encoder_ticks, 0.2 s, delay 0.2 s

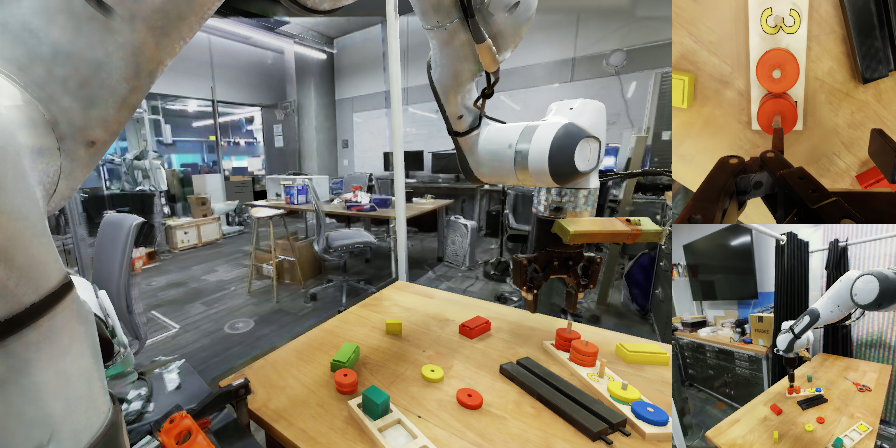R joints -16 42 6 -91 -5 132 -58, 685 -121 92, 0 0 -100, -76 65 0, 62. Camera 43 -293 366, 64 74 -20, 76 -65 -3
1870,2522,2121,1009,1989,3551,1392,62

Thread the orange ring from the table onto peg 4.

1878,2359,2132,736,1995,3661,1435,62
